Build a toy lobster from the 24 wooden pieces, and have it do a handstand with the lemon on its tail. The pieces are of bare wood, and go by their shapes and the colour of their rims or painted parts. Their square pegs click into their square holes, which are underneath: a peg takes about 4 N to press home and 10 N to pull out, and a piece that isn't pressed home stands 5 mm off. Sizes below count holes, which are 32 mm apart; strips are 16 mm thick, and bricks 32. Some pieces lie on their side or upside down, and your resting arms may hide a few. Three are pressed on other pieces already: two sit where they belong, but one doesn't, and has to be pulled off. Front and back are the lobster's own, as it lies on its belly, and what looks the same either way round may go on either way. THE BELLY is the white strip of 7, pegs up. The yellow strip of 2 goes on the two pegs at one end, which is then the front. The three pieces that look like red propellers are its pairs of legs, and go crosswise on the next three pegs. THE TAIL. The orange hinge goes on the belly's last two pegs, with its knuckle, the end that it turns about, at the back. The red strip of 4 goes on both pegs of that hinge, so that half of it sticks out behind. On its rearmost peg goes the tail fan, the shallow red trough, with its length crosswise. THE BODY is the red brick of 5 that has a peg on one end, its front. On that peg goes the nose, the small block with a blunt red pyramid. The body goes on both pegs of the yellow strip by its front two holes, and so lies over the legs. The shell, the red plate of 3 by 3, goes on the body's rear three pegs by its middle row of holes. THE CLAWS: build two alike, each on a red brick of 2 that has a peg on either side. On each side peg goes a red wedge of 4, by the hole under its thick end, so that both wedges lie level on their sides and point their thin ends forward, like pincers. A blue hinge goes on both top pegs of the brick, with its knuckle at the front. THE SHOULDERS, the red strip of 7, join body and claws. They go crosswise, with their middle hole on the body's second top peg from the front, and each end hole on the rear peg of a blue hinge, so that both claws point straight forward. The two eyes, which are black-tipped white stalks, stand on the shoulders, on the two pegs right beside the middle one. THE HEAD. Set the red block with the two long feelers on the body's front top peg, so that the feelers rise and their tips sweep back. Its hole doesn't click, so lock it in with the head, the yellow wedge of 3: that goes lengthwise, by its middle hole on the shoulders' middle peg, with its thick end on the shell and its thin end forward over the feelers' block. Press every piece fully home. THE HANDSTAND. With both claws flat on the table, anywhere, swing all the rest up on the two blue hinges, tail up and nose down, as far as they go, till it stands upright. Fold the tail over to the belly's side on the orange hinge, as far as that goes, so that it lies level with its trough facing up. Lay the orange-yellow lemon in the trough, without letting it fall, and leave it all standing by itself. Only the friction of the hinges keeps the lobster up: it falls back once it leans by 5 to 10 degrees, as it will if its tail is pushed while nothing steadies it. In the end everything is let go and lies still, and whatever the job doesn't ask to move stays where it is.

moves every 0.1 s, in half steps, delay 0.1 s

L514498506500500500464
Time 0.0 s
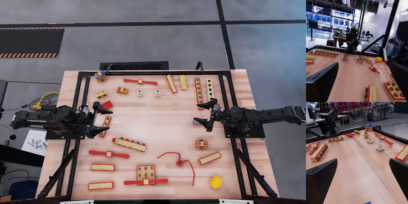C565 R558723340407521529532514594080 L453704320600495495494481402080

L527496515499500498464
L540496521499502496475
L547500525499502498494
L550496527499502496500
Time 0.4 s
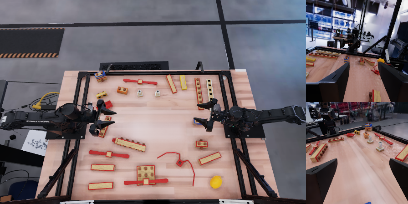C565 R558723340407521529532514594080 L459704324600494496494481402044

L550496527
L550496527499500496500
L550498529
L550496527499502496500
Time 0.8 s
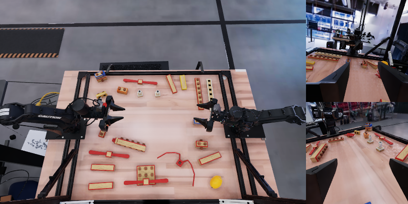C565 R558723340407521529532514594080 L469704330600493496494480402044

L552496526
L552496526499502496500
L552498528
L550498529499500496500
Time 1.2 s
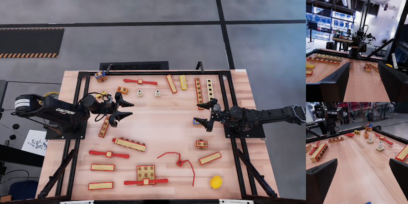C565 R558723340407521529532514594080 L480704335600492495493479402044

L552498528
L550498527499502496500
L552498526
L552498526499500498500
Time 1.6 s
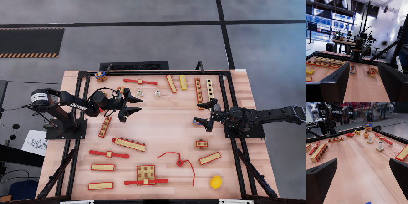C565 R558723340407521529532514594080 L490704341599490495492479403044

L552496528499500496500
L550498529
L552498528
L552498528499502498500
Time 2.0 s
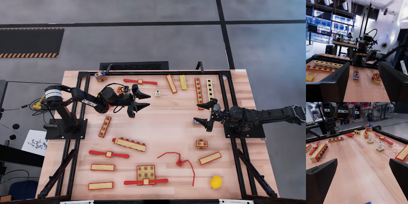C565 R558723340407521529532514594080 L501703347599488495492478403044

L552498528499502496500
L550498529
L552498526499500496500
L552498526
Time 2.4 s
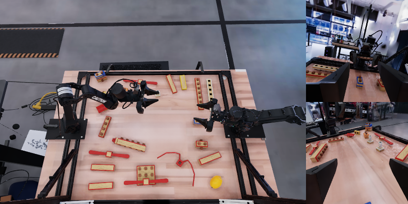C565 R558723340407521529532514594080 L511703352599486494491477403044

L552498526499502498500
L544496522
L537500520499500498500
L532500515
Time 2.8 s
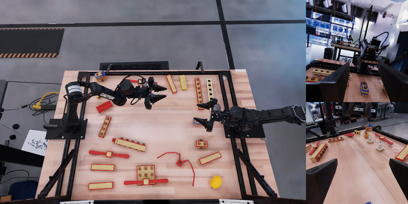C565 R558723340407521529532514594080 L521703357599484494490477403044

L527500513
L524500511499502498500
L524500511
L522500512
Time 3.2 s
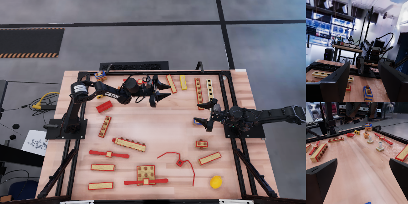C565 R558723340407521529532514594080 L526703360598483494490477403044

L522498512
L524500511499500498500
L524498511
L514500506
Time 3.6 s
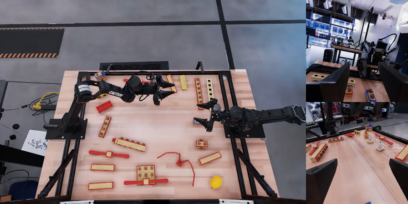C565 R558723340407521529532514594080 L531703363598482494489477403044

L512500507
L513500509
L514500506
L509502501
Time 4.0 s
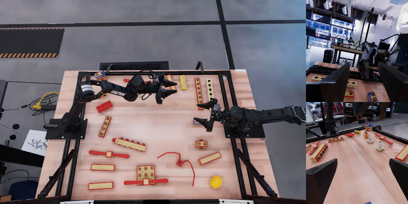C565 R558723340407521529532514594080 L534702364598482494490477403044

L507502502
L507502502
L509500503499502498500
L510500505
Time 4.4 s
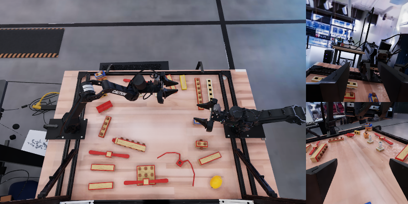C565 R558723340407521529532514594080 L535702365598482494490477403044

L509502503
L507502502
hold
hold
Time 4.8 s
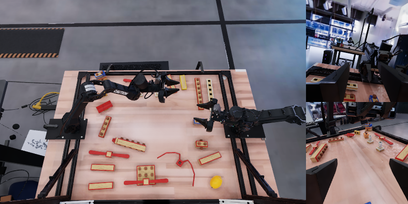C565 R558723340407521529532514594080 L537702366598481493489476404044

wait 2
R500480500
R500462500
R500440500500500500470
R502432499500500500470
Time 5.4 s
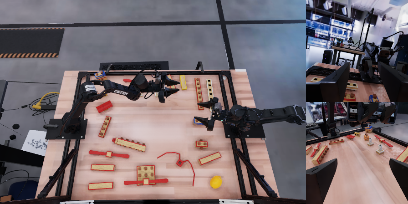C565 R558718340406521529532515594075 L537703366598481493489476404044

R502454499500500500480
R500484500
hold
hold
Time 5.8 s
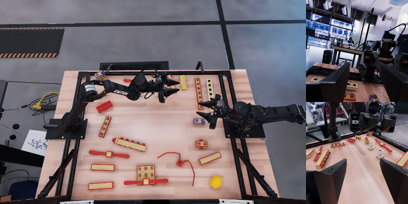C565 R558710340406521529532514594050 L537703366598481493489476404044

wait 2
R501504504499502498500
R503518516496508487500
R505530532489514476500
R510544545483522465500
R519556555475530458500
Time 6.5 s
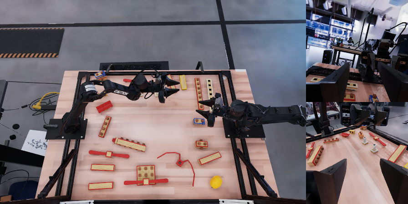C565 R559714344412533534541515590050 L537703366598481493489476404044

R531566562466538452500
R545570566459544448500
R558568562453550448500
R571564554448554451500
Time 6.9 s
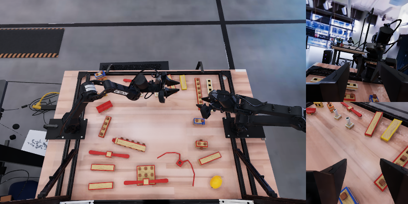C565 R567727356440568542569516571050 L537703366598481493489476404044

R577558541442558455500
R578548531442562459500
R570538518444558467500
R564528510450554473500
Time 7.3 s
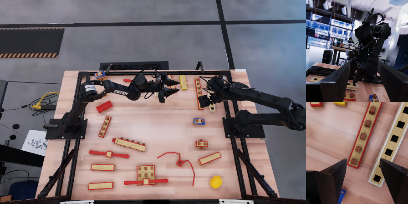C565 R583738363482595525595510530050 L537703366598481493489476404044

R551520503458546477500
R537512499468534485500
R521506500481522491500
R508502500493508496500
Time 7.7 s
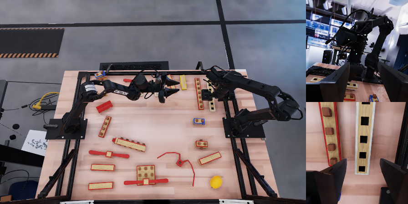C565 R592741364499600501600501499050 L537703366598481493489476404044

hold
hold
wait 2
R499510502
R499518502
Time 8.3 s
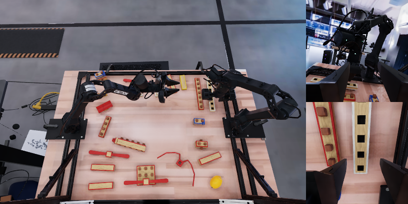C565 R592742363500600499600500497050 L537703366598481493489476404044

R499520502
R500520500
R500518500
R500516500500498500500
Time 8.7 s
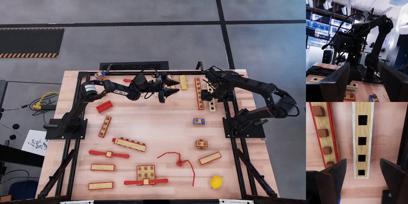C565 R592745364500600499600500497050 L537703366598481493489476404044

R498514501
R500514500
R501512502
R501510502
